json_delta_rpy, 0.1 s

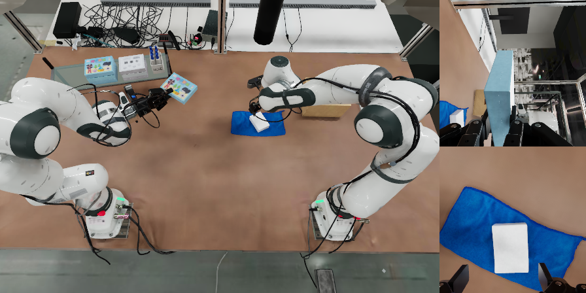R 453 -205 124, 0 1 -100, 44 -90 -1, 88. L 444 232 281, 54 -84 0, -1 0 100, 27. Camera -204 25 1159, 40 -2 -91, 1 -100 2

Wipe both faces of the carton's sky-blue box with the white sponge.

{"right": {"position": {"x": 0.4, "y": 0.1, "z": 4.9}, "grip": 1.00}, "left": {"position": {"x": 4.0, "y": 8.1, "z": 0.5}, "rotation": {"roll": 0.0, "pitch": 0.0, "yaw": 1.1}, "grip": 0.00}}
